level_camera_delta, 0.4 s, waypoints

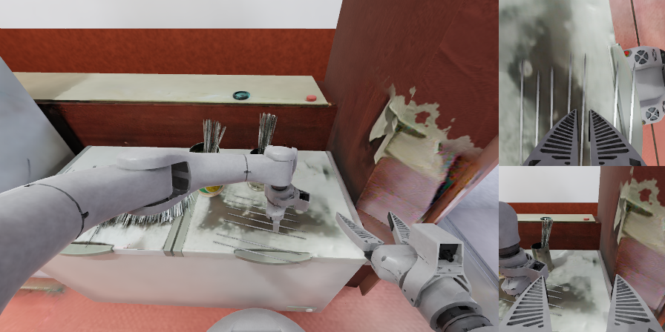R 285 430 289, 0 36 93, 100 0 0, 119. L 99 675 412, 5 100 2, -22 3 -98, 19. Base. Camera 715, 0 67 75, 100 0 0

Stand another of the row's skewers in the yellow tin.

R500500500 L506508500499503503501 B500500500
